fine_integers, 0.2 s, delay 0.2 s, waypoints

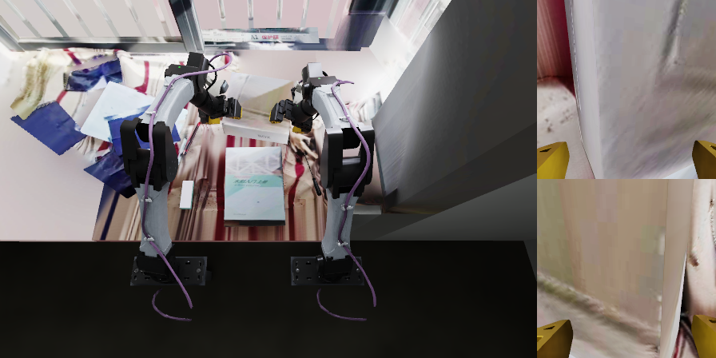R 458 -110 62, 11 46 -88, -10 -88 -47, 73. L 476 77 69, 7 -48 -88, -8 -88 47, 74. Camera -38 -43 863, 35 -2 -94, 0 -100 2
45816,-11046,6170,-26489,1666,-1093,7318,47592,7715,6885,26423,-771,1239,7401

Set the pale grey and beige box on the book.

46197,-7137,7011,-25832,1406,-1175,7398,47147,3748,6103,25973,-802,941,7428
